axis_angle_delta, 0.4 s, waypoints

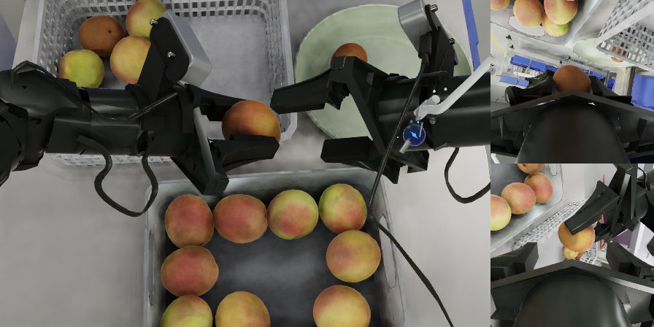R 328 -47 186, 22 82 -53, 9 53 84, 79. L 342 8 158, 24 -84 -48, 90 38 -22, 41. Camera 3 1 726, 47 2 -88, 1 -100 -2

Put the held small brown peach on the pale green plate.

right position: -0.1 0.5 -0.4; rotation: 0.42 0.87 0.24 1.9; gripper: 8.0
left position: -0.4 -0.3 -0.5; rotation: -0.28 0.81 -0.52 1.9; gripper: 3.7
